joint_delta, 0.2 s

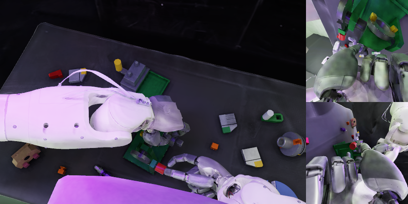R joints 74 -61 -18 119 -22 -16 -18, 299 -14 107, -18 95 -25, -49 13 86, 38, tips -46 -71 200, -44 -116 201, -21 -75 99, -2 -79 93, 15 -87 82. L joints 89 -41 -14 108 -99 19 -12, 377 -3 128, -9 -12 -99, 81 -58 0, 0, tips -37 93 188, -38 98 190, -20 75 102, 0 77 95, 19 83 84. Camera 187 3 796, 38 9 -92, 24 -97 0

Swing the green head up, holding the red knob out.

R500507501503501491496499i500500500 Lt500500500i500500500
